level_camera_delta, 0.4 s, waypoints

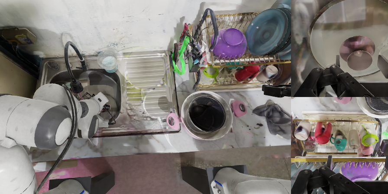R 442 560 215, -3 89 46, -100 0 -6, 87. L -271 1053 277, 1 96 30, -100 -1 4, 66. Camera 1101, 0 95 31, 100 0 0

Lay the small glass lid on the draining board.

L500506501500500499501
